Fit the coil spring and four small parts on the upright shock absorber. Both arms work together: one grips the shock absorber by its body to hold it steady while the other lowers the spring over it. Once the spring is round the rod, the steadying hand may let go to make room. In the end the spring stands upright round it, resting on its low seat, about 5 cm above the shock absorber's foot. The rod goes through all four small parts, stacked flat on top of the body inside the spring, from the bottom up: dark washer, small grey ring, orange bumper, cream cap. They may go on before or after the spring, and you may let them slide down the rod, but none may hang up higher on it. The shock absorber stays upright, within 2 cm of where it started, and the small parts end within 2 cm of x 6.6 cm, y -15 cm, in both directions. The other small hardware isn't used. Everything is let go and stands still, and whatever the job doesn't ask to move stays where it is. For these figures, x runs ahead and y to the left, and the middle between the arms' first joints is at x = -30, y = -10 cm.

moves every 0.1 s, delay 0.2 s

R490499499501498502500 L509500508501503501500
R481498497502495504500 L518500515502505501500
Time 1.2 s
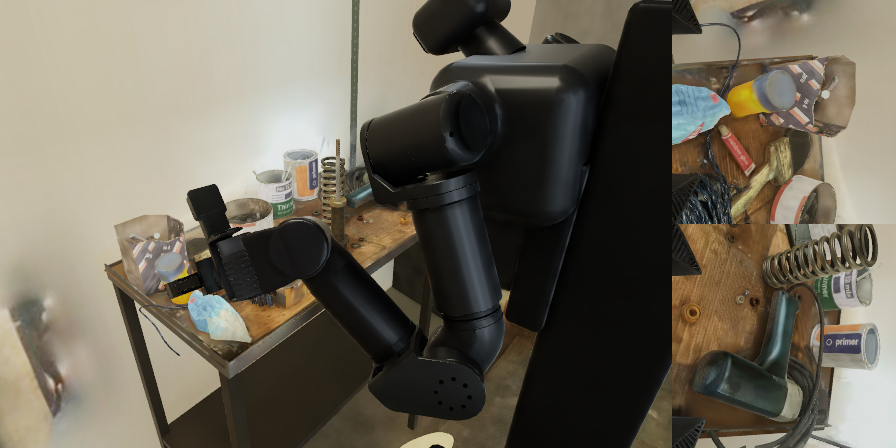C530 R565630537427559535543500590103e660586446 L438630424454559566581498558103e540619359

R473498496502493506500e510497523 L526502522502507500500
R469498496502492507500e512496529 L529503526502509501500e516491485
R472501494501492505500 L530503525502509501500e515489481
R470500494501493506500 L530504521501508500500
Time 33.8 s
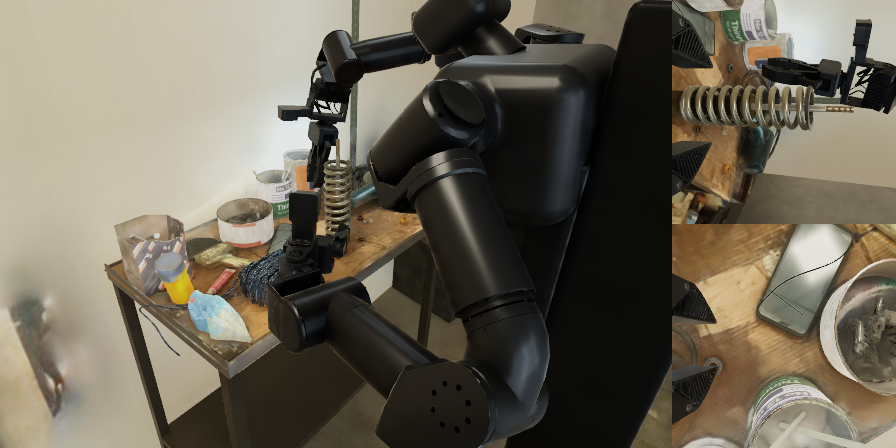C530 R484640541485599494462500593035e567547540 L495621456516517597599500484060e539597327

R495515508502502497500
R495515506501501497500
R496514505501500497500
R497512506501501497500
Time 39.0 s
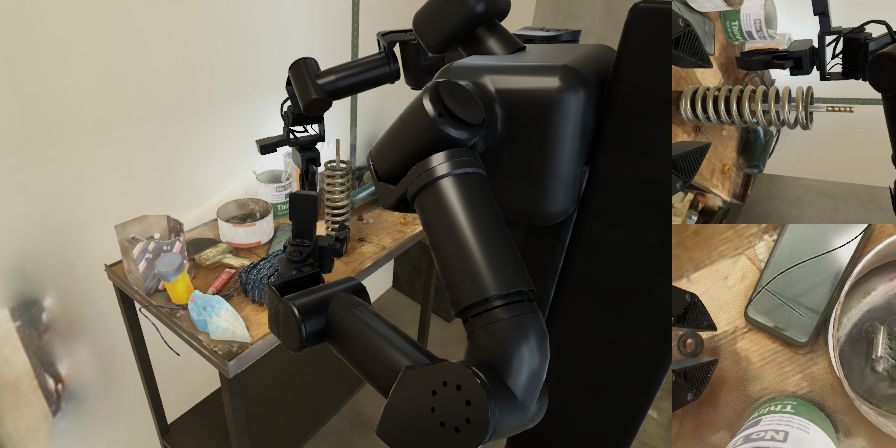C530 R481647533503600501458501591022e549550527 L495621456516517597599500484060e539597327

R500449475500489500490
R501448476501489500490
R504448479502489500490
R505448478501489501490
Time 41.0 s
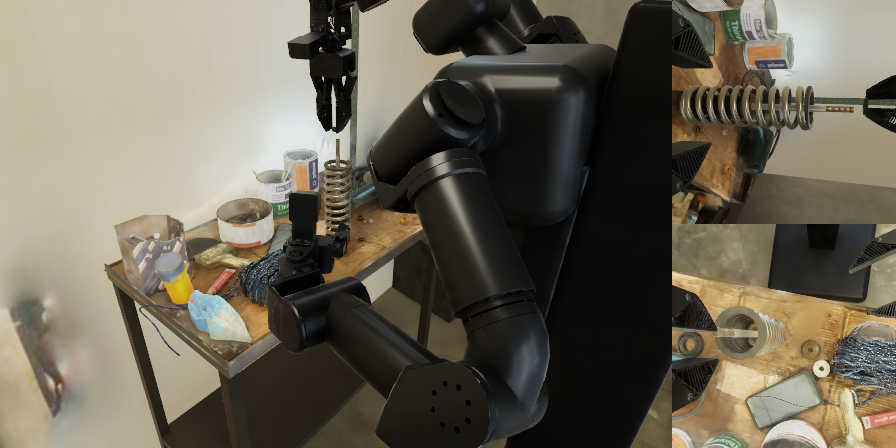C530 R500584496502600504413500549022e568503523 L495621456516517597599500484060e539597327

R505500497
R504500498500498501490
R502500499
hold
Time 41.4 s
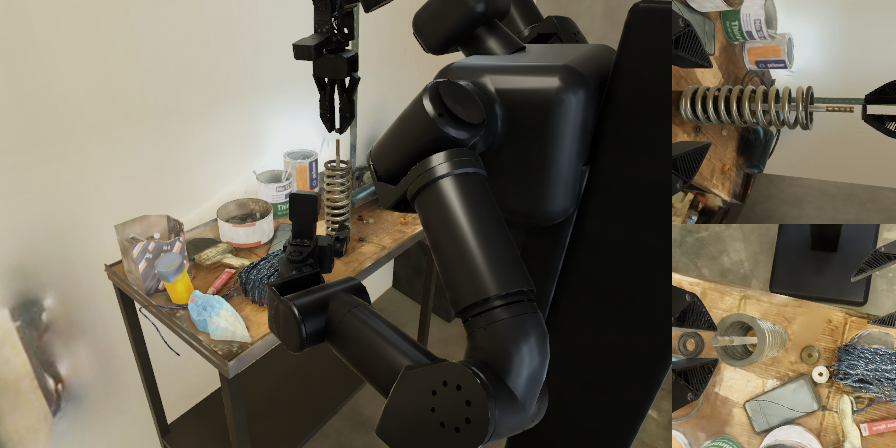C530 R502584495502600504411500546022e569503523 L495621456516517597599500484060e539597327

hold
hold
R499500497
R497501494
R496503492
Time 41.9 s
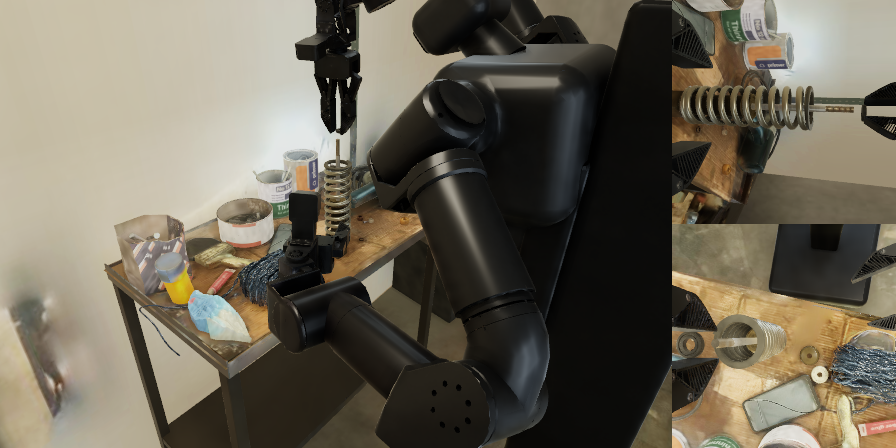C530 R502584495501600504411499546022e569503524 L495621456516517597599500484060e539597327

R496504492
R497503495
R498503497
R499504498e498497495
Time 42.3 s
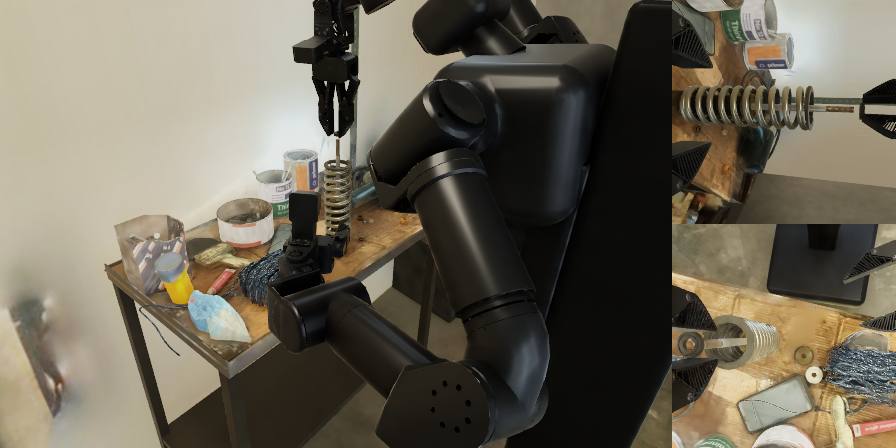C530 R500585492501600504411500546022e567503523 L495621456516517597599500484060e539597327

R499504499e499496495
R499501502
R499501501
hold
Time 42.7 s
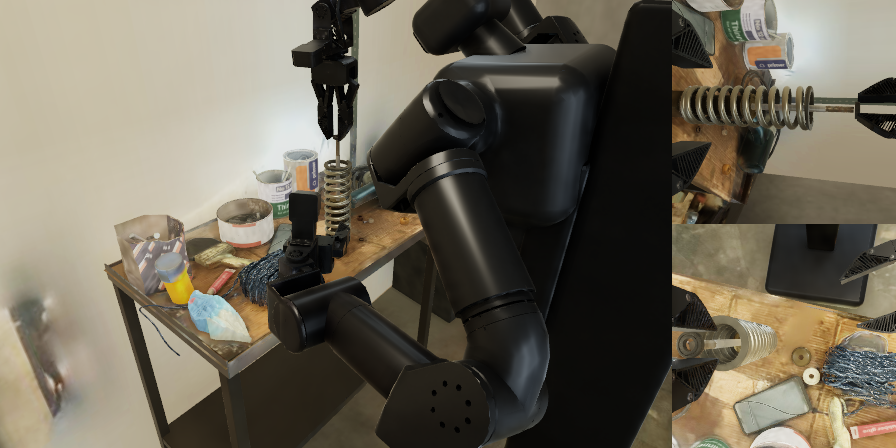C530 R500587492502600504411500546022e566503522 L495621456516517597599500484060e539597327

hold
R500501500
R500502500
R500503500
R500504500
R500504500e499497497
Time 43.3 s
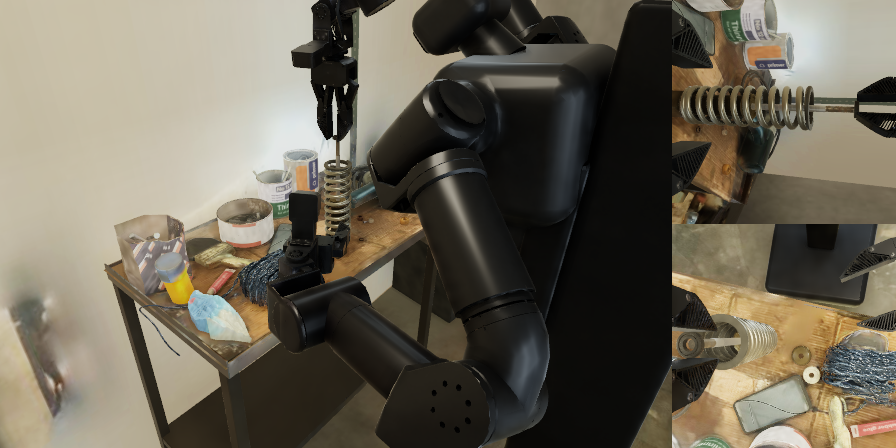C530 R500587492501600504411499546022e566502522 L495621456516517597599500484060e539597327

R501503500e500497497
hold
hold
hold
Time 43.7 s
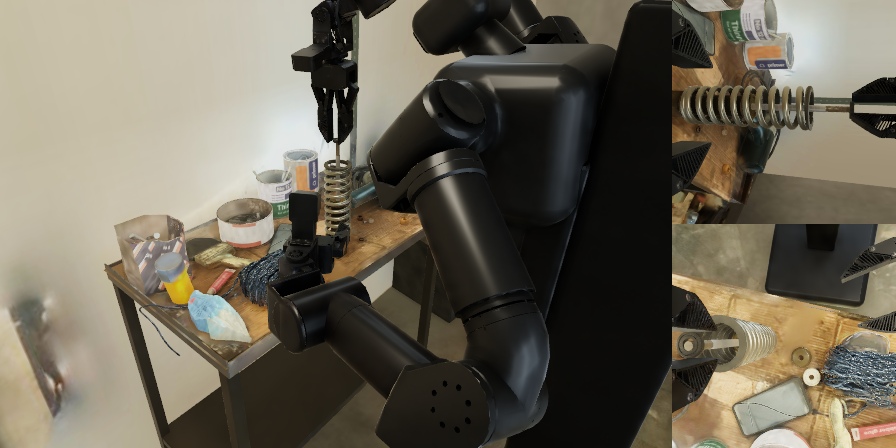C530 R500589491502600504411500546022e566502521 L495621456516517597599500484060e539597327

R499501501
R500503501
R500504500
R501504499
R501503500500500499520
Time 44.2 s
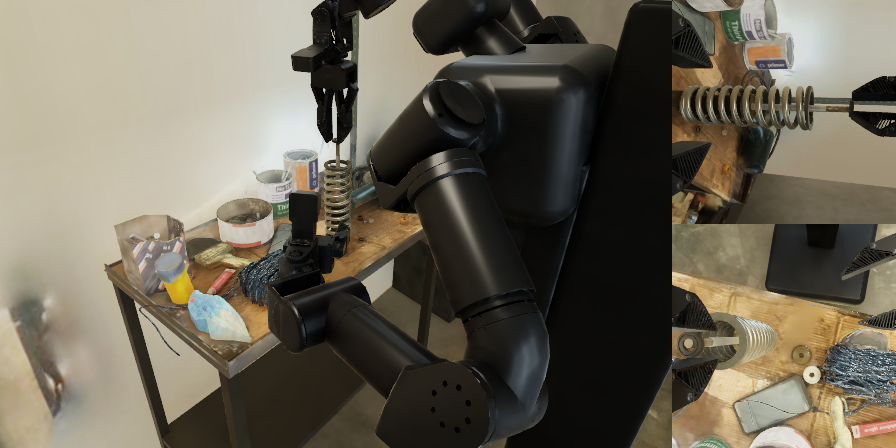C530 R500589492501600504411499546022e566502521 L495621456516517597599500484060e539597327

R501502500500500499520
R500501499500500500517
R500500499500500500507
hold
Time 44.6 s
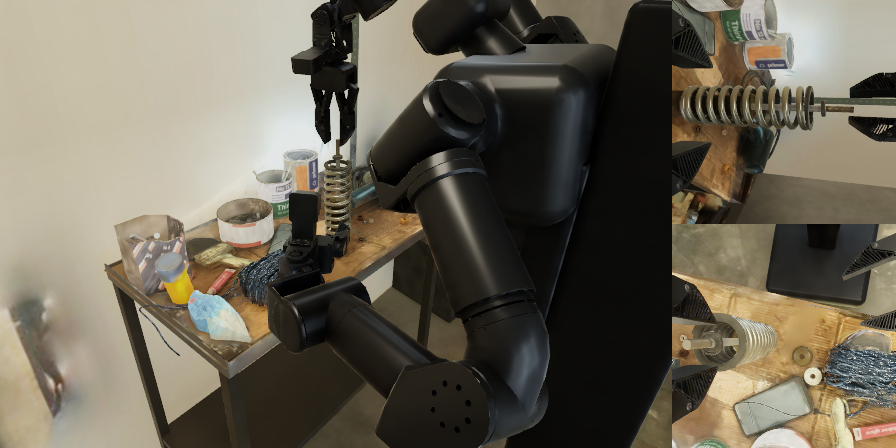C530 R500590492502600504411499546038e566503521 L495621456516517597599500484060e539597327

hold
hold
hold
R505502509498500501500
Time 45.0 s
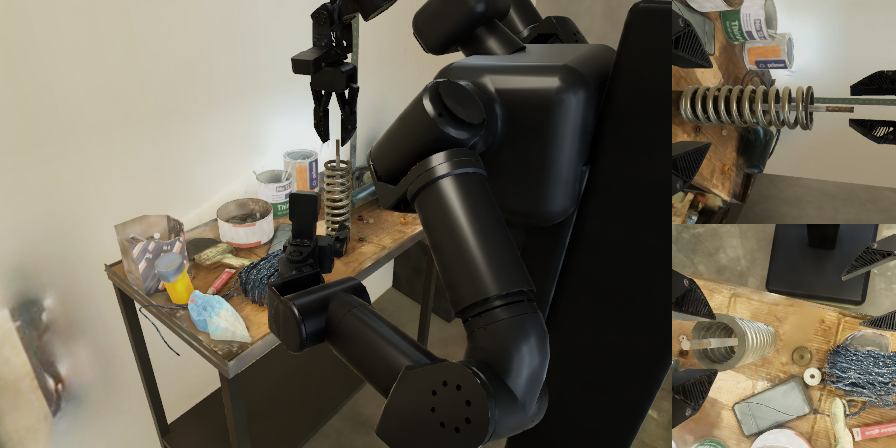C530 R500590492502600504411500546040e567503522 L495621456516517597599500484060e539597327

R510504519496500502500
R516511526495500502500
R519517525495500502500
R520519523496500501500
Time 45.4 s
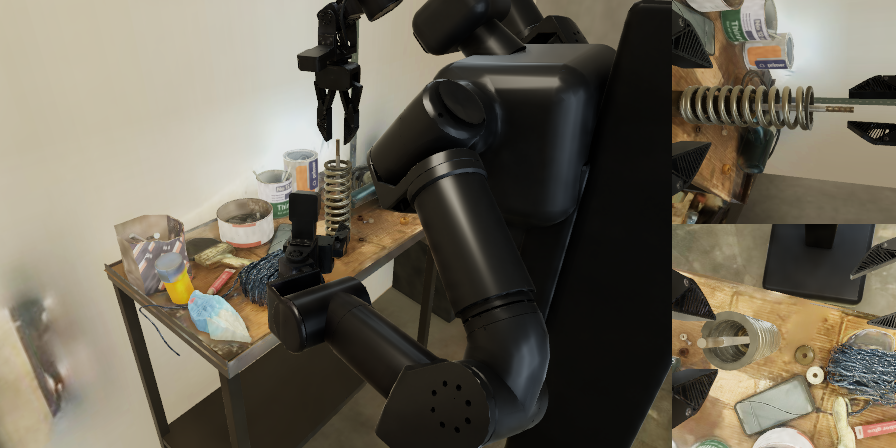C530 R503591498499600500411499545040e573505527 L495621456516517597599500484060e539597327

R520520522496500501500
R521523521496500501500
R522525520496500501500
R515516512e519519513
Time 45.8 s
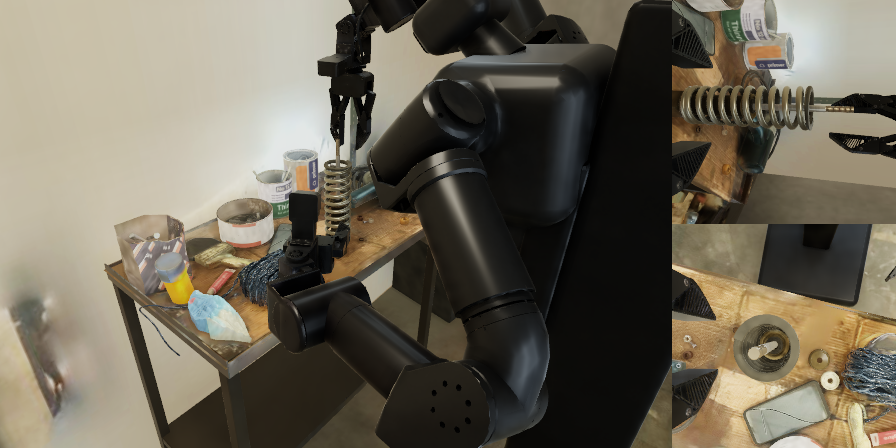C530 R511599507496600495411499545040e585512536 L495621456516517597599500484060e539597327

R515516511497500500500e520520512
R517521513497499501500
R522527517496500501500
R516518510497500500500
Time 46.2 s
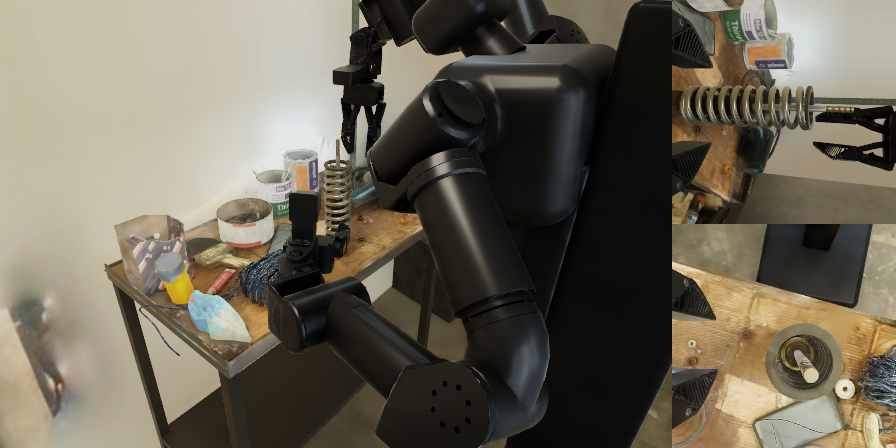C530 R517607513495599491410499544040e594519541 L495621456516517597599500484060e539597327

R516518509497501500500
R518522513497500501500
R523527516496500501500
R516518509
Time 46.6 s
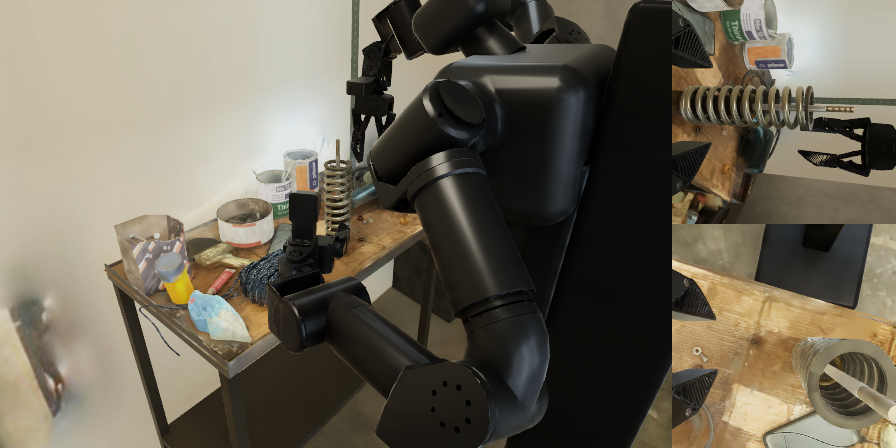C530 R523615519493599488410499544040e604525543 L495621456516517597599500484060e539597327

R516518507497501500500
R518522511497499501500
R523528513496500500500e530528499
R516519508497501500500e520521499
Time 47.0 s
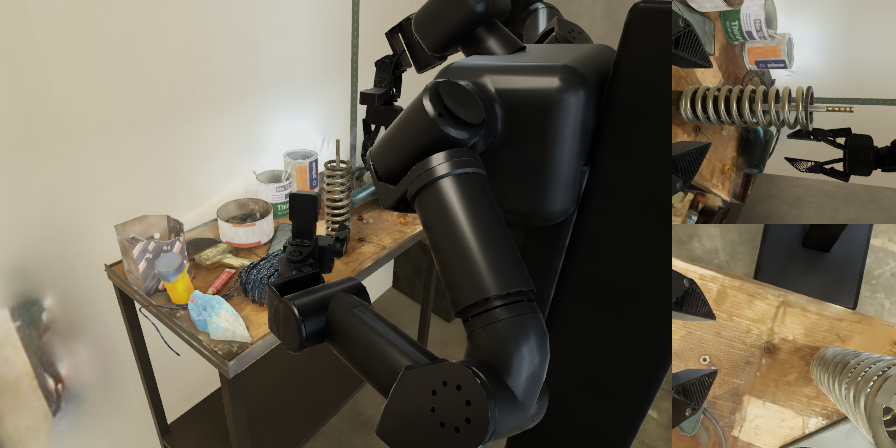C530 R529623524491598484410499543040e614532544 L495621456516517597599500484060e539597327

R515519507496501501500
R517523511497500502500
R523529513496501500500
R515519507497500500500
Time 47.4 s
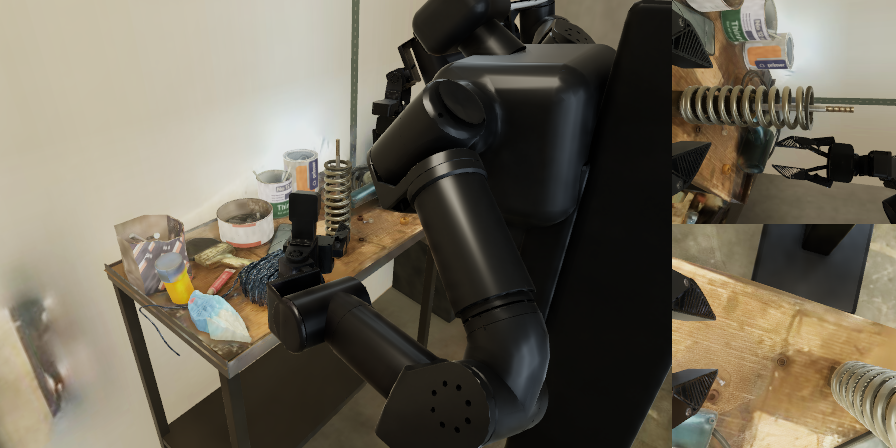C530 R536632528489598481409498542040e622540543 L495621456516517597599500484060e539597327

R515519508497500500500
R516522509496500501500
R518524509496501501500
R511516506
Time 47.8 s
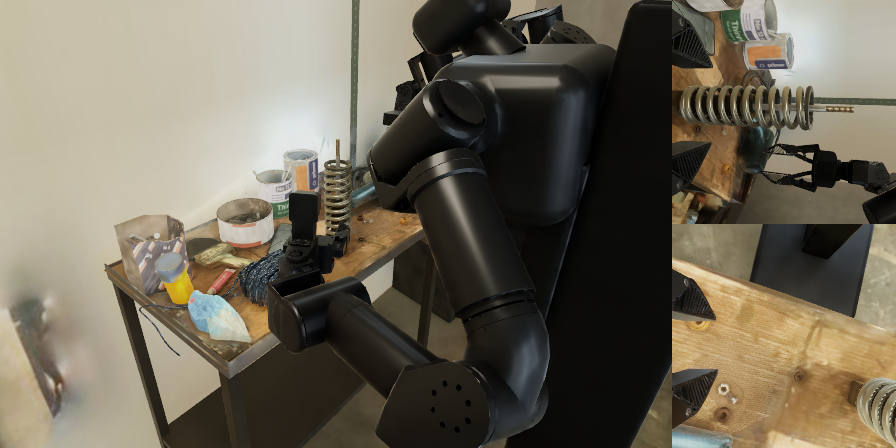C530 R542640532489596476409500542040e628545542 L495621456516517597599500484060e539597327

R508513504498501500500
R507513504498500501500
R508513504498500501500
R507511502
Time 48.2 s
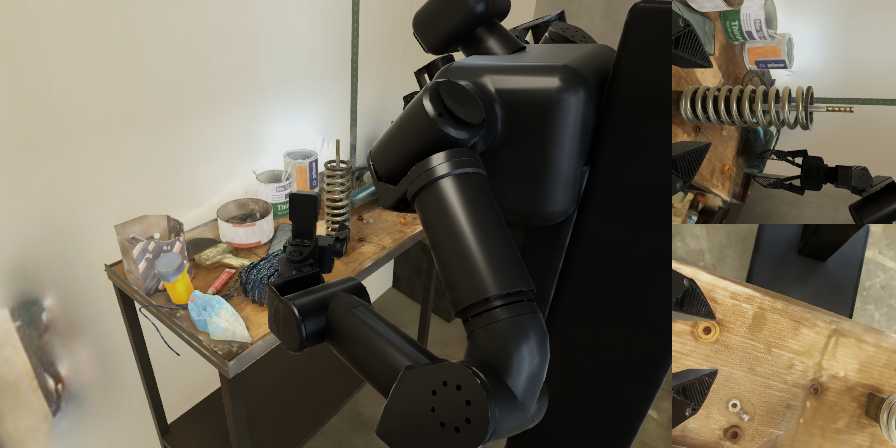C530 R546647534487595473409499541040e631548541 L495621456516517597599500484060e539597327

R505509502498500500500
R504506501
R503505501
R501505500499500501500
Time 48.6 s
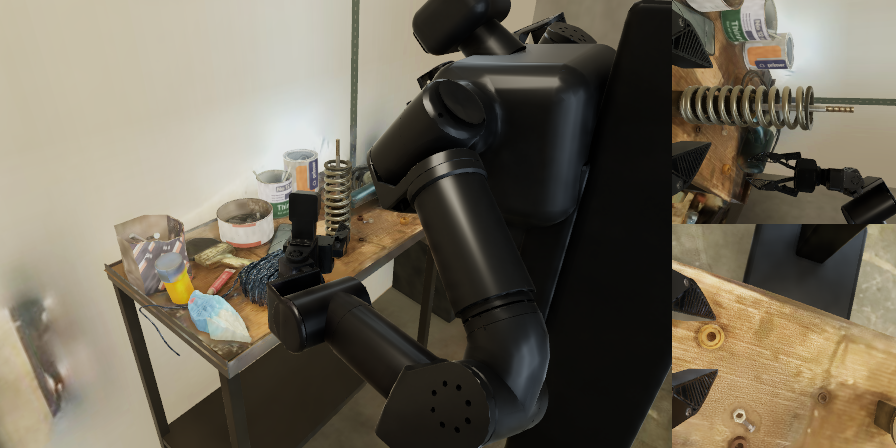C530 R548649535487595471409500542040e632548540 L495621456516517597599500484060e539597327

R502505500
R503506500498500500500
R502506500
R501504500
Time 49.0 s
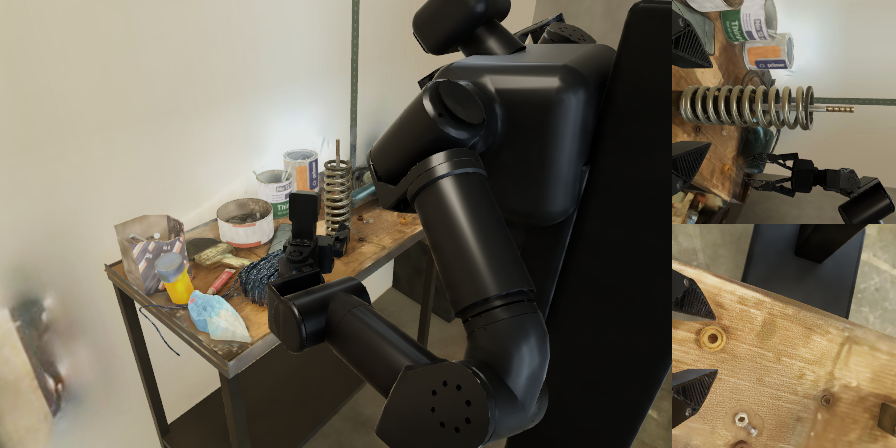C530 R548651535486594470409500541040e632549540 L495621456516517597599500484060e539597327

Re503504499
Re503504499
R501501499
hold
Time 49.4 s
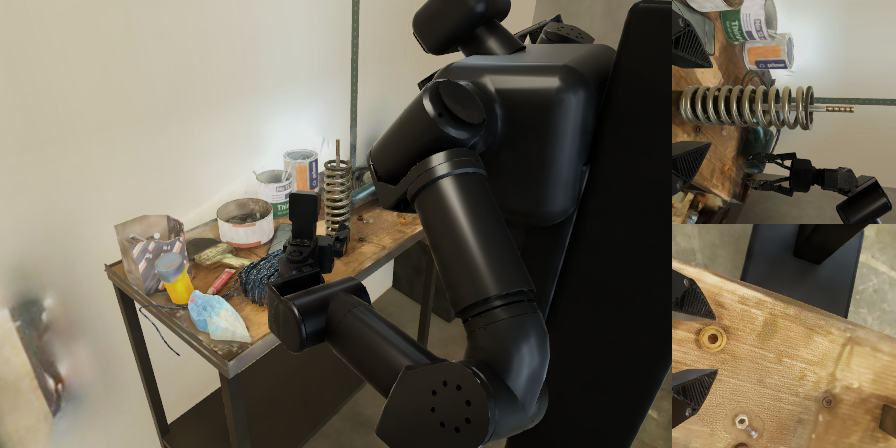C530 R548652535486594469409500541040e631549540 L495621456516517597599500484060e539597327

hold
hold
hold
hold
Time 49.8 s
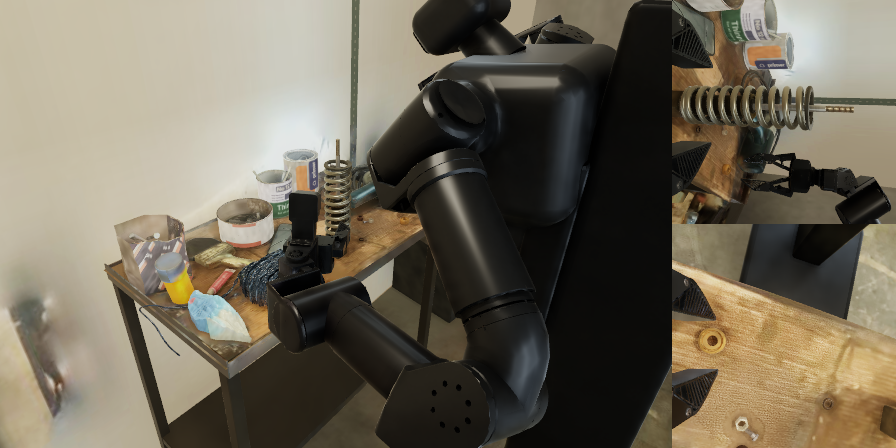C530 R549652535486594469409500541040e632550540 L495621456516517597599500484060e539597327

hold
R500508497
R499514494
R501511495
R501510496
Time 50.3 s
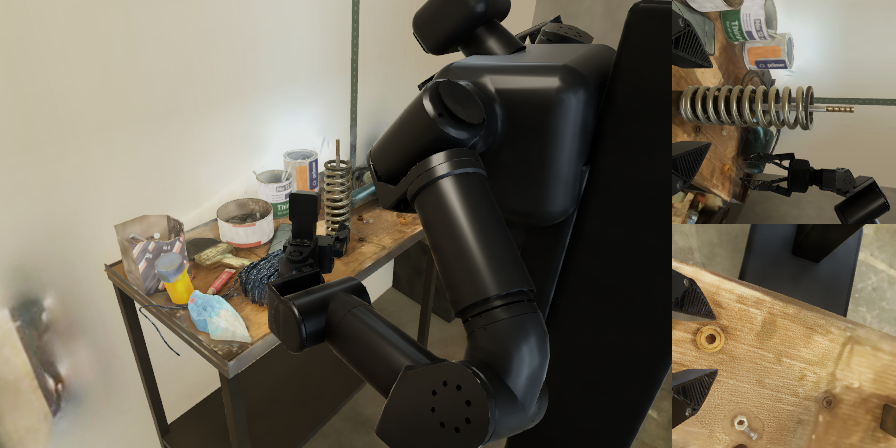C530 R548655534486594469409500541040e631550541 L495621456516517597599500484060e539597327

R500510497
R501510496
R500509497
R500507498
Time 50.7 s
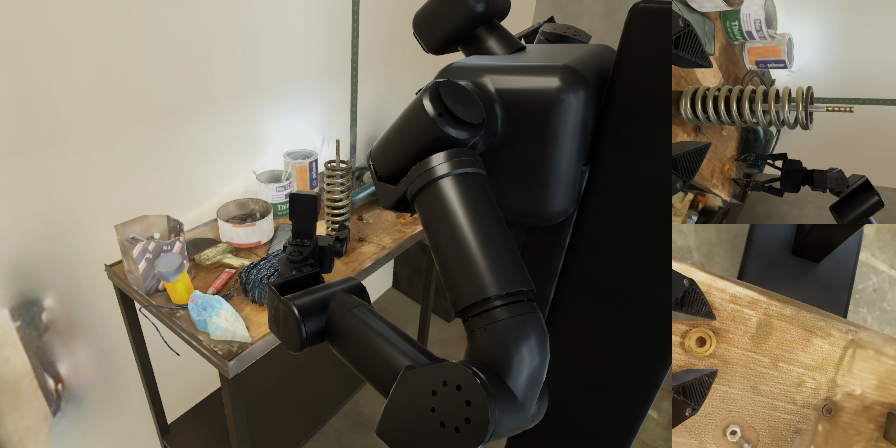C530 R548658532486594469409500541040e629550542 L495621456516517597599500484060e539597327

R501506498
R500506499
R500505499
R500504499
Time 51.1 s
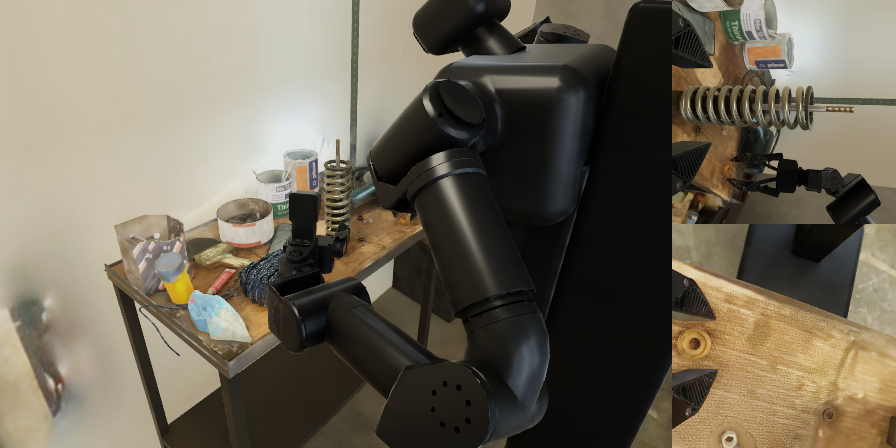C530 R548660531486594469409500541040e627551542 L495621456516517597599500484060e539597327

R500504499
R500503499
R501502500
hold
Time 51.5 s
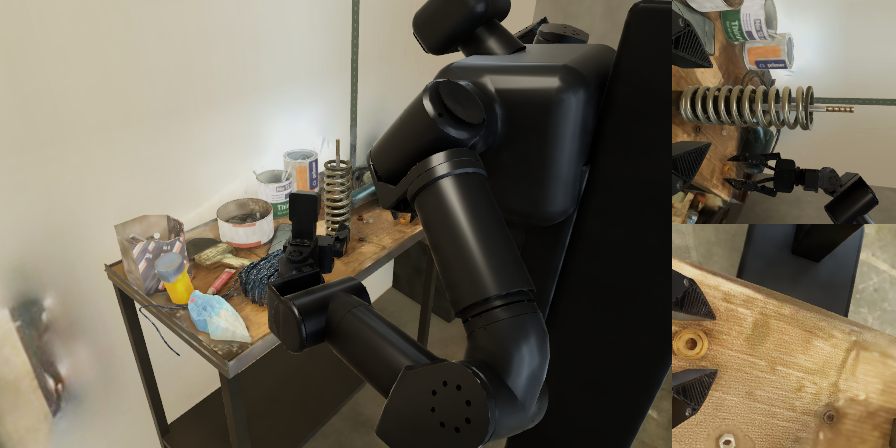C530 R548662531486594469409500541040e627551542 L495621456516517597599500484060e539597327

hold
R500501500500500500460
R500501500500500500460
R500501500500500500470
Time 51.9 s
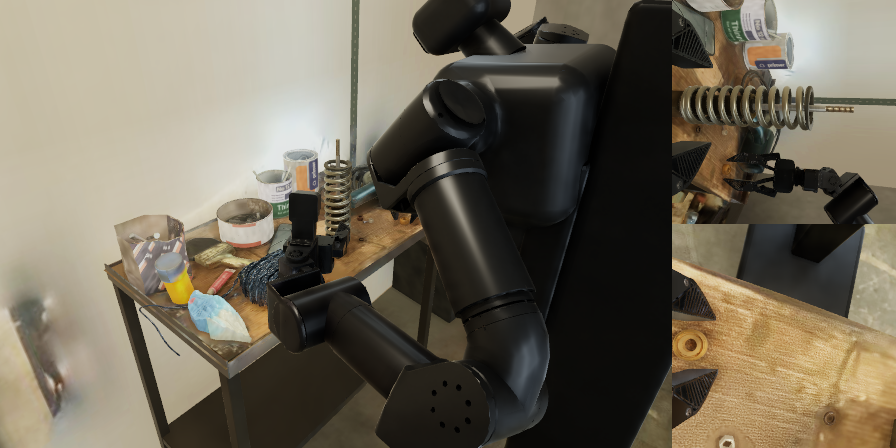C530 R548662531486594469409500541030e626551542 L495621456516517597599500484060e539597327

R500501500500500500477
R500501500500500500477
R500501500500500500477
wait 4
R498490498
R495480497500501500490
R487463493
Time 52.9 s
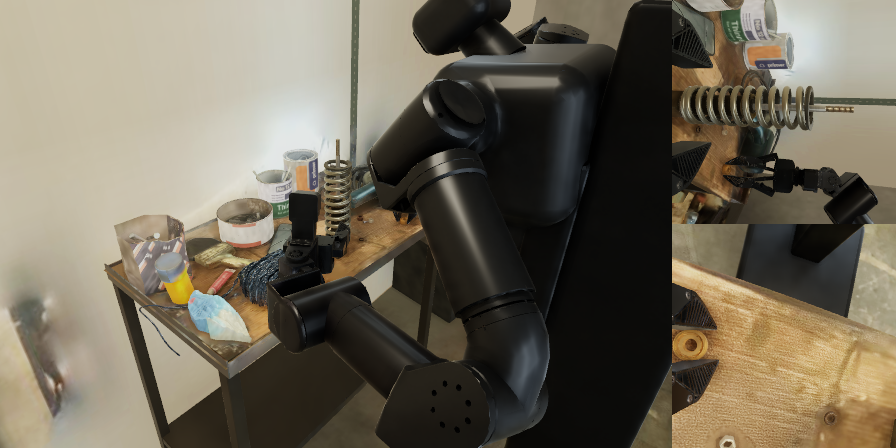C530 R548661531487594469409501541024e627550542 L495621456516517597599500484060e539597327

R482453491500502502490
R477446488
R476444487
R474443486501501502490
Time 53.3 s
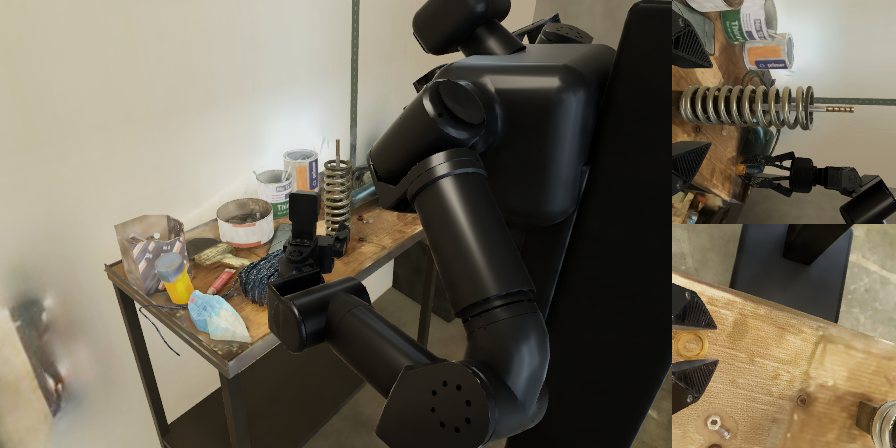C530 R543645527486594468410502544024e629548541 L495621456516517597599500484060e539597327

R474444486
R473445485e484489506
R473446485502500501490e479489506
R473449481
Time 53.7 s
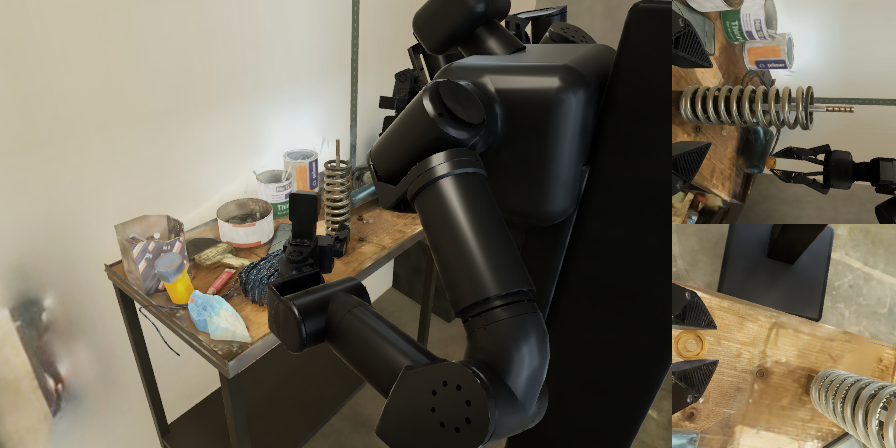C530 R533622521485594469411501546024e626542542 L495621456516517597599500484060e539597327

R472450480
R470450480501500501490
R469450480
R466454477502501502490
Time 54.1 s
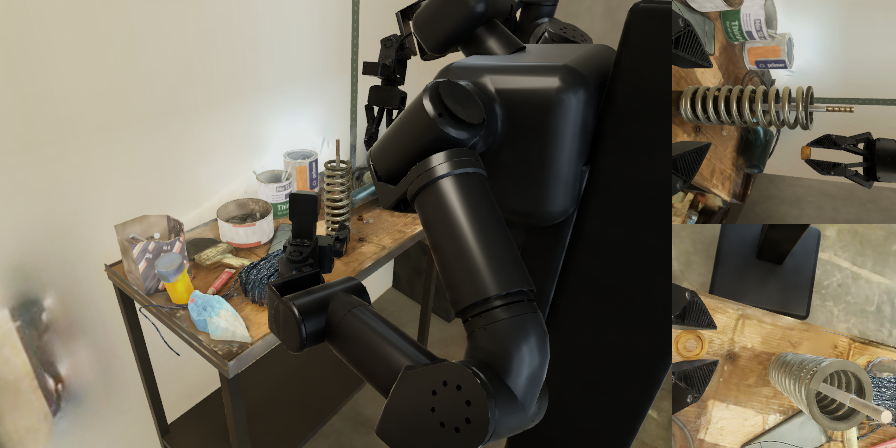C530 R523603512485594468412502547024e614535544 L495621456516517597599500484060e539597327

R465458475502501502490e457482498
R472470479e464490498
R480483483
R486490489
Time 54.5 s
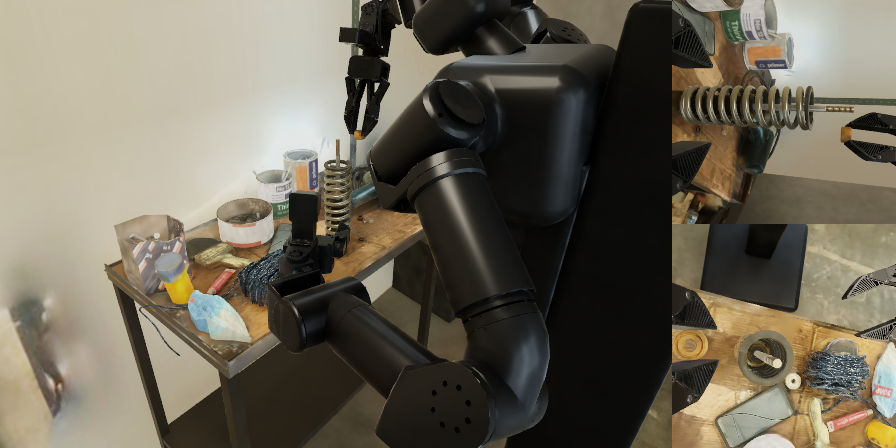C530 R511587503484594470412500548024e600527544 L495621456516517597599500484060e539597327

R489492491
R492494493500501500490
R494495494
R494496495
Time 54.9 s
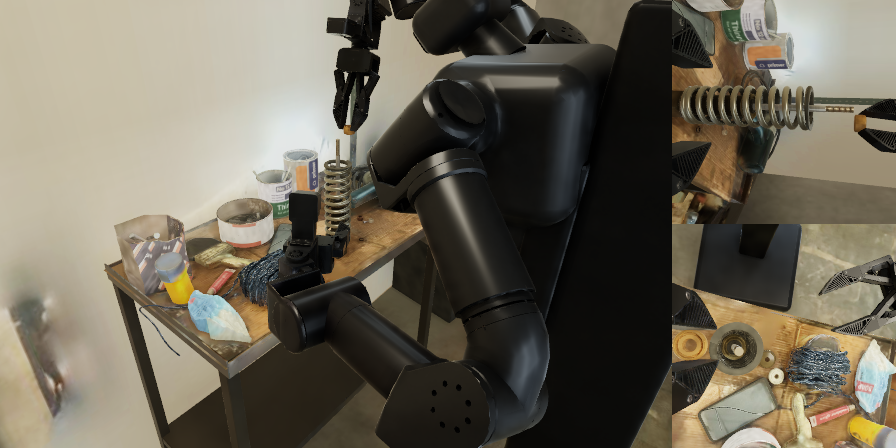C530 R506584499484594470413501549024e593525543 L495621456516517597599500484060e539597327

R494496496
R495497496
R496497497
R496497497
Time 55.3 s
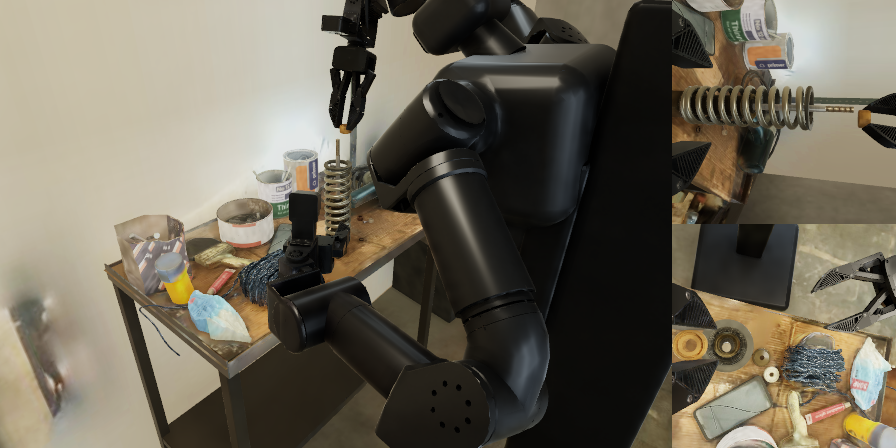C530 R504583498484594470413500549024e590524543 L495621456516517597599500484060e539597327

R496497496
R497498497
R499499499
hold
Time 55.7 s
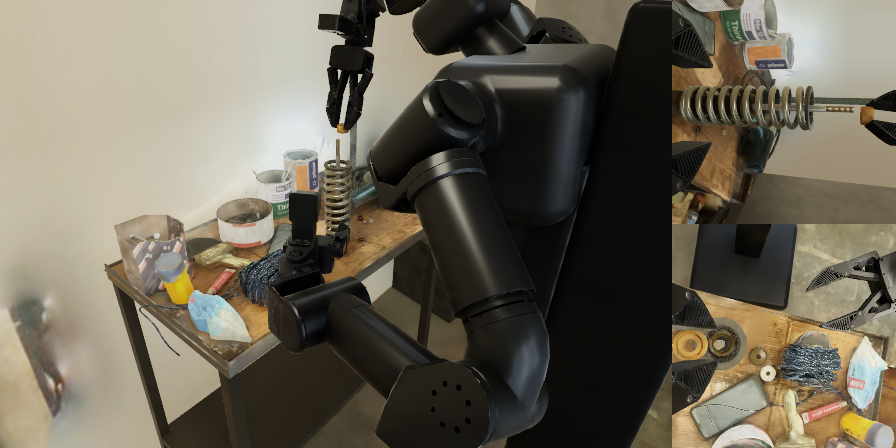C530 R503583496484594470413500549024e588523542 L495621456516517597599500484060e539597327

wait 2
R497500496
R495501492
R495502490
R496502492
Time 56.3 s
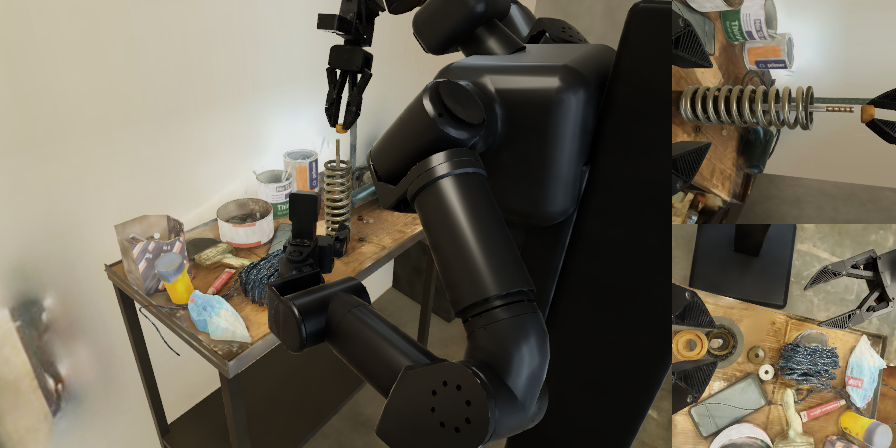C530 R502583495483594470413500549024e587523542 L495621456516517597599500484060e539597327

R497502494
R498503496
R498504497
R499503498
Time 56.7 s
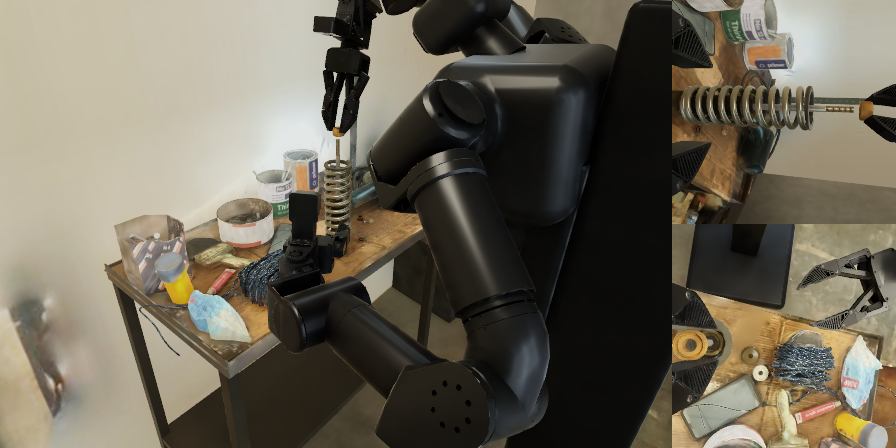C530 R500584492483594470413500549024e584523541 L495621456516517597599500484060e539597327

R500502499
R500502500
hold
hold
